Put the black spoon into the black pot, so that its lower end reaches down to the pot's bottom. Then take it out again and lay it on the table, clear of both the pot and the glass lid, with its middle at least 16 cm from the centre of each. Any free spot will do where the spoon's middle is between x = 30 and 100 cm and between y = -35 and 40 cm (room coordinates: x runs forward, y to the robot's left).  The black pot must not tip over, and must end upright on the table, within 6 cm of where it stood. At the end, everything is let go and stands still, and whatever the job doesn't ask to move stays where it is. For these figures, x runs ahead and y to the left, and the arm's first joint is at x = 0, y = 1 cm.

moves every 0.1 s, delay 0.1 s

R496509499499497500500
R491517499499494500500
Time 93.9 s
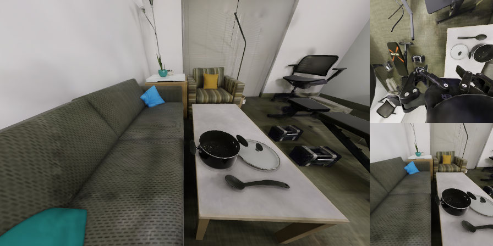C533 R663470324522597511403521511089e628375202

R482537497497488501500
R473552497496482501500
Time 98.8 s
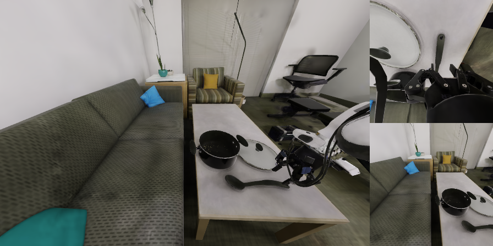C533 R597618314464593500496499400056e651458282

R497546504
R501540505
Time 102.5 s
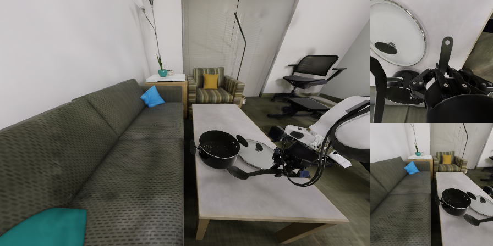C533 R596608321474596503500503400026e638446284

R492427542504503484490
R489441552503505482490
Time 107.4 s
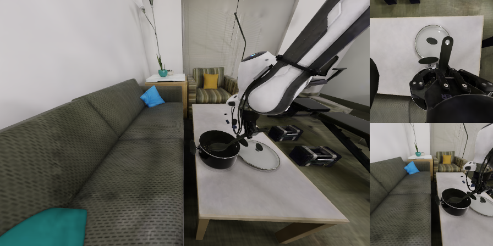C533 R576591353533594506498507400026e580444271

R490528523507497483490
R495522522507497486490
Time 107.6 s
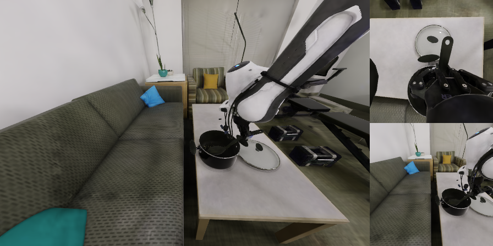C533 R574595354539592507500508400026e577451270

R497518520507497488490
R498513517506498490490
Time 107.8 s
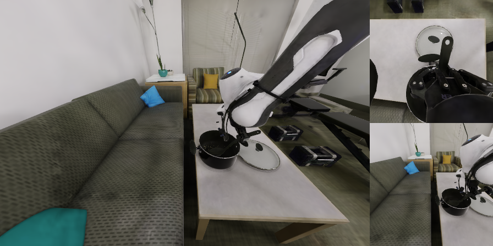C533 R574597355542590508501508400026e576456270

R498510515506498492490
R498506513506499493490
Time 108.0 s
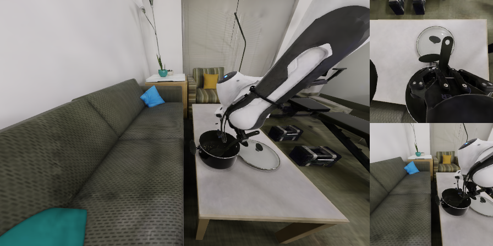C533 R574599356544589508502508400026e576458270

R498504512506499494490
R498503510506499494490
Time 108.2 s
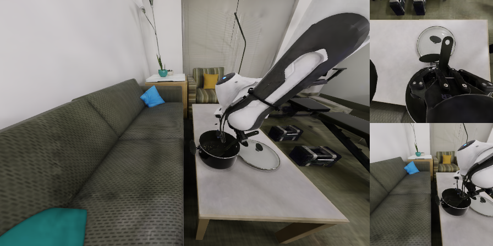C533 R574599356545589508502509400026e576459270

R498503509506499495490
R497504507505499496490
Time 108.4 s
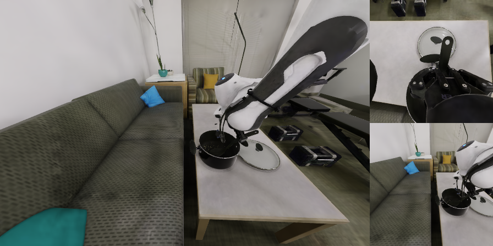C533 R574599358547588510502511401026e575461269

R497503505503499497490
R499502503
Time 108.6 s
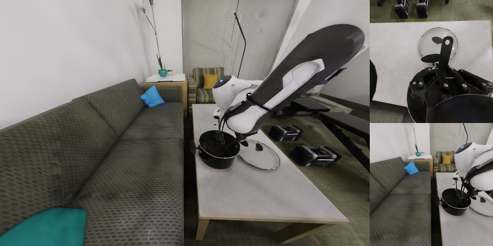C533 R573599358548587513503513401026e574462268

R500501502
hold
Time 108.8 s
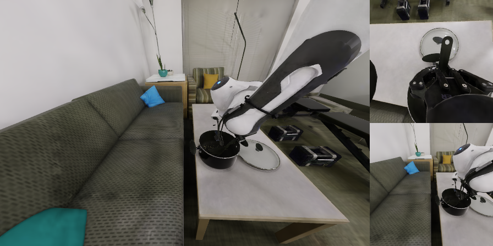C533 R573600359549586514504513401026e574463268

hold
hold
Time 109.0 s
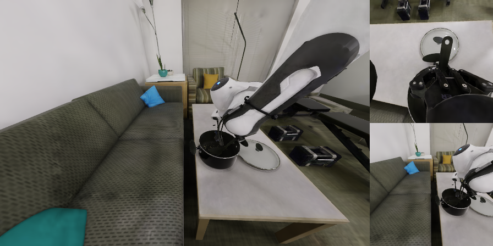C533 R573600359549586514504514401026e574464268

hold
hold
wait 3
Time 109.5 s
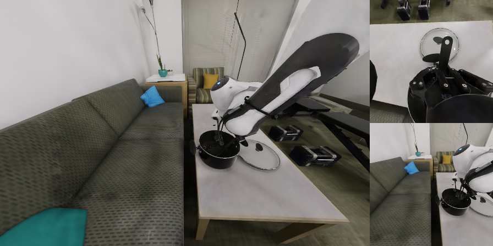C533 R573600359549586514504514401026e574464268

hold
hold
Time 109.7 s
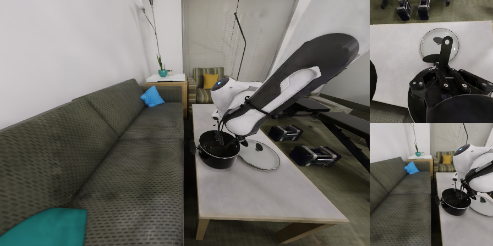C533 R573600359549586514504514401026e574464268

R499499498
R499499498
R500496497500500503490
R501492496500501505490
R504484492500501511490
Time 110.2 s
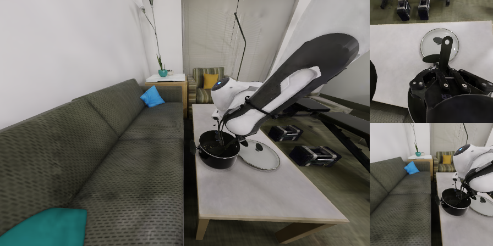C533 R574600359549586514503514401026e575463268

R506476488500501516490
R511468480499502521490
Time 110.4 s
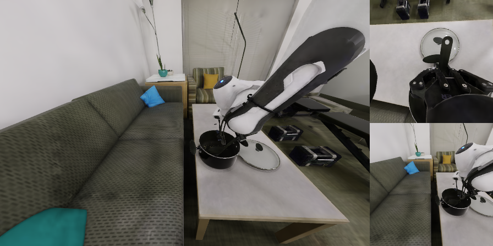C533 R574598360544588515502515401026e575458269

R515462472497501525490
R518461462496500527490
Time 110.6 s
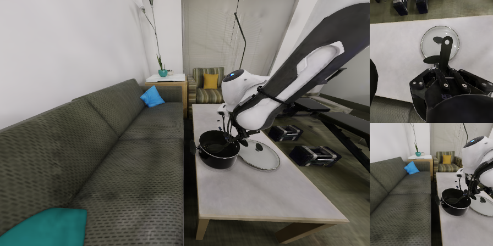C533 R576595358536592514499516401026e579450271

R519462455496499529490
R518470445496497529490
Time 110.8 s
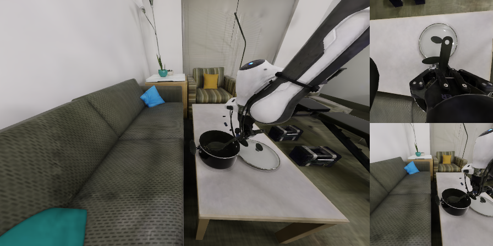C533 R579591355523596513497514401026e586441274

R517477438497496528490
R515491431497495526490
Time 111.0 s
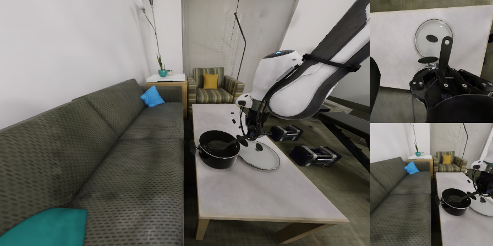C533 R581589347509599511497511401026e595433277

R513503428497494525490
R510519432497493522490
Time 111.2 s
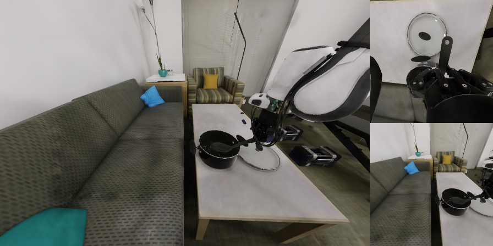C533 R582589337496600508498508400026e606430279

R508532438498493520490
R506547452499494517490
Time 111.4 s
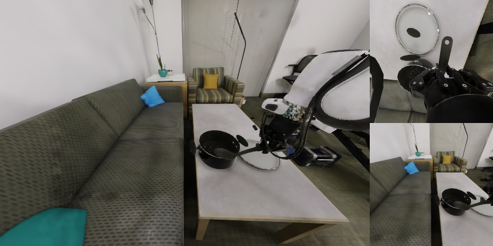C533 R583592327486599505501505400026e616431281

R503560462499496515490
R500568474499497512490
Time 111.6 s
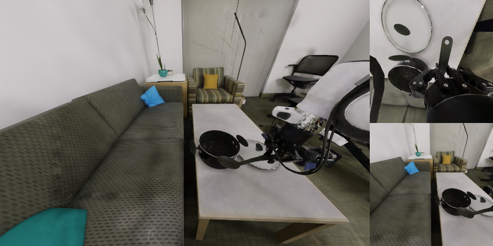C533 R584597321480598503503503400026e623435283

R498572484499498511490
R497568494500499509490
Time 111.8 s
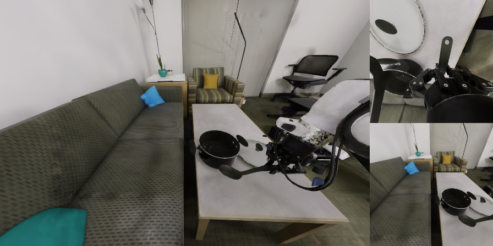C533 R584608314474596499505500400026e631446285

R498564500500500508490
R499556502501500506490
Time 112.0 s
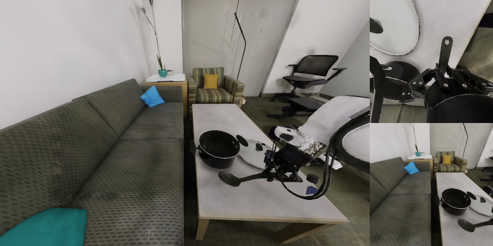C533 R584614313471596498505500400026e634453286

R501550502500500505490
R501541501500500503490
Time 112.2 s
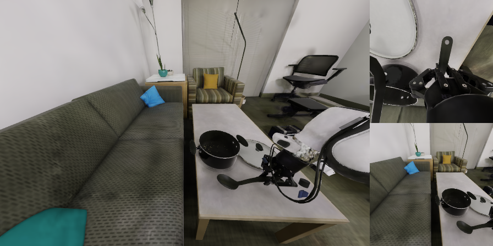C533 R583621313468595498505500400026e637461285

R502533501
R503525500
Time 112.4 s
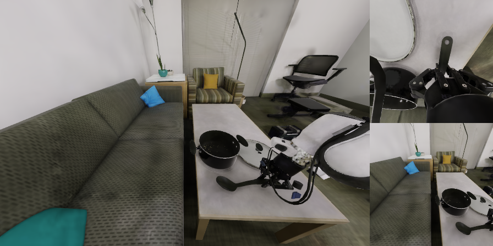C533 R583626313467594498504500400026e638466285

R503519499
R504514498
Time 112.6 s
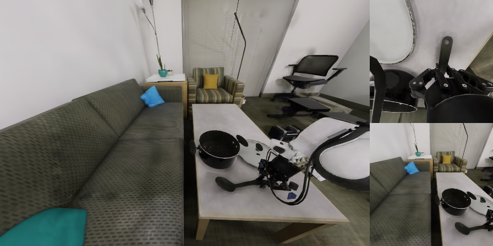C533 R582629314466594499504500400026e638469284

R504511497
R505509496
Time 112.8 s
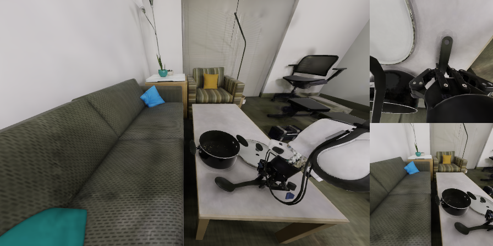C533 R582629314466594499504500400026e638470284

R505509495
R505508495
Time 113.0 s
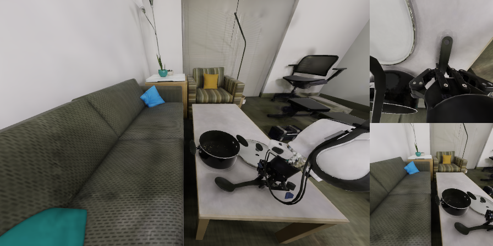C533 R582630314466594499504500400026e638471284

R504506496
R503504498
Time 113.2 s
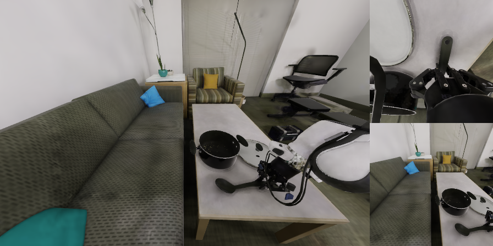C533 R583631313466594498505500400026e639472284

hold
hold
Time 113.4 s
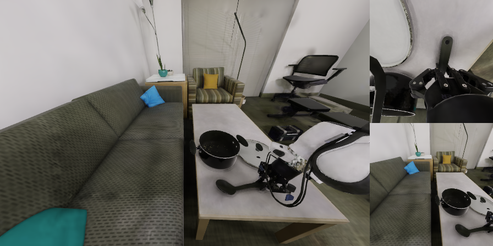C533 R584632313466594498505500400026e639472284

hold
hold
R500499500499500501530
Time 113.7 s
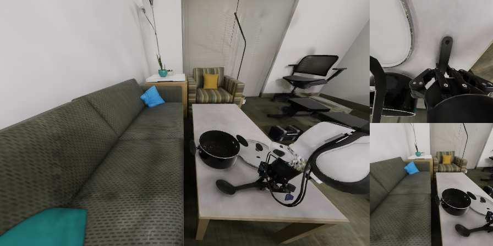C533 R584632313466594498505500400026e639472284

R500499500499500501530
R500498500500500501530
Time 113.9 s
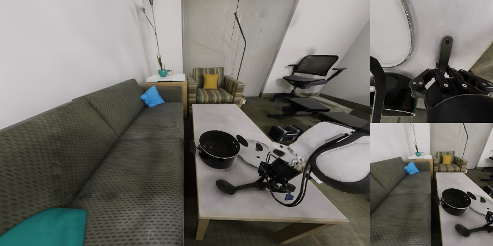C533 R584632313466594498505499400035e639472284

R499499500500500500520
R500493499500500500511
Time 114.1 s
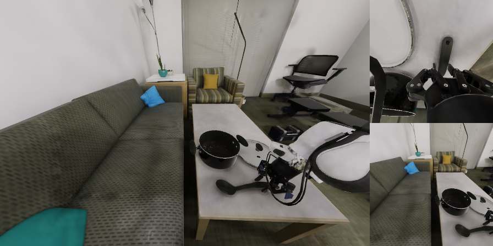C533 R584631314465594498505500400054e640472283

R500488499
R503474499
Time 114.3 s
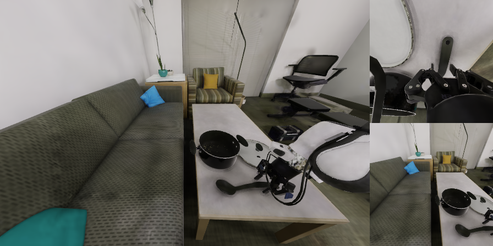C533 R584631314465594498505500400056e640472283

R507461499
R511443498
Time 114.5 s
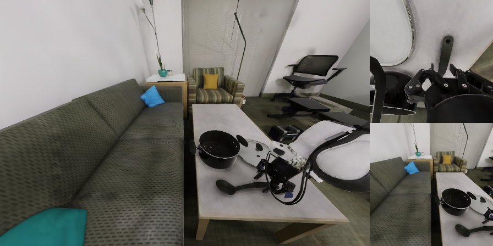C533 R583629314465594498505500400056e641470284

R514430497
R515428495
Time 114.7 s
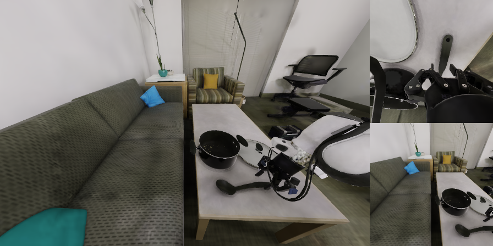C533 R584622315464593499506501400056e642464284

R515430492
R512446490498502499500
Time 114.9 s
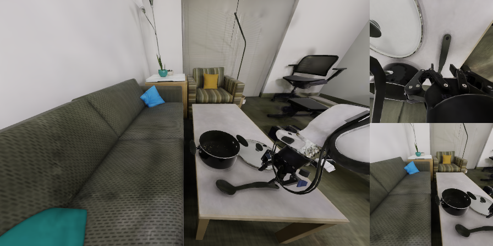C533 R586613317464593500507502400056e645456284

R509460488497502498500
R506475488497502498500
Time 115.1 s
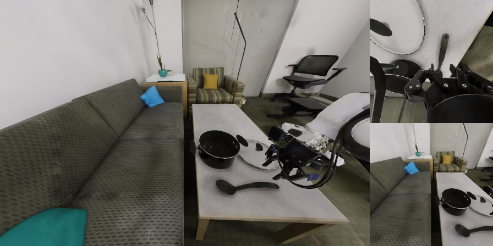C533 R588607316464593499507502400056e646450283

R503484490497502498500
R502489492498502499500
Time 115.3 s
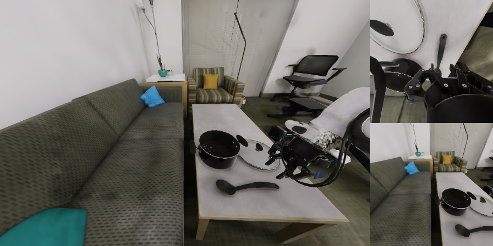C533 R588605315464593499507501400056e647448283

R502491494498502499500
R503491496498502499500
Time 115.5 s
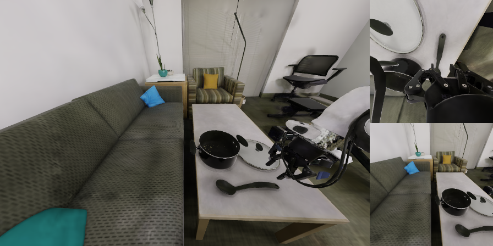C533 R588605314464593498507501400056e647447283

R503491497498503499500
R503492498498502499500
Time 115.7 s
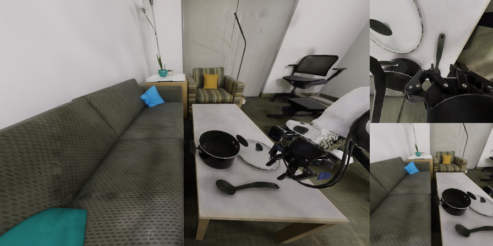C533 R588605314464593498506500400056e647447283

R502493498
R501496499
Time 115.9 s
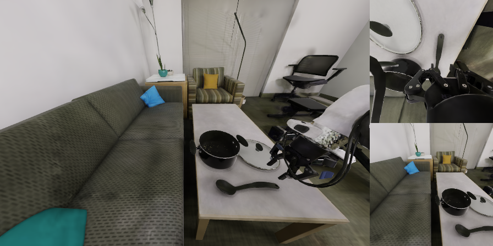C533 R588603314465594498505499400056e647445283

hold
hold
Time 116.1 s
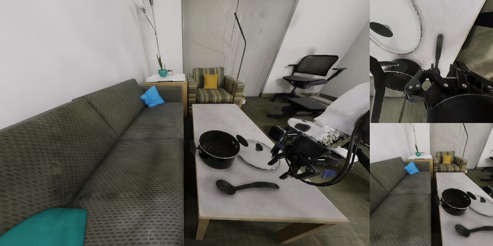C533 R589603314465594497505499400056e647444282

hold
R499502500
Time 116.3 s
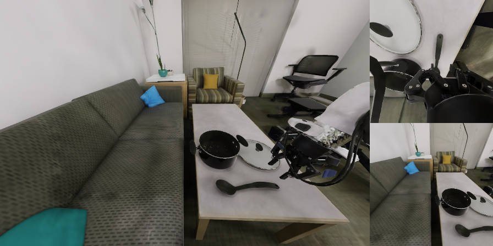C533 R588603313465594497505499400056e647444282

R499502501
R499502501
R499502501
R499502501
R499502501
R499502501
R499502501
R499502501
R499502501
R499502501
R499502501
R500502501
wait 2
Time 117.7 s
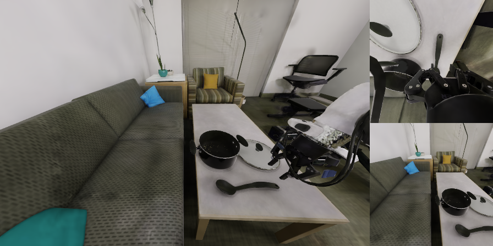C533 R588603313465594497505499400056e647445282

hold
hold
